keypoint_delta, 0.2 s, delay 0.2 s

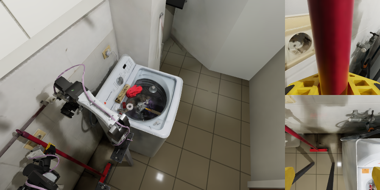R -382 695 380, -44 89 15, 36 2 93, 94. L -593 902 216, -30 16 94, 94 -11 32, 24. Camera 1006, 0 84 55, 100 0 0

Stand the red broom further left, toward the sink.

R500500500500500499500500499 L509517510482519490526510505
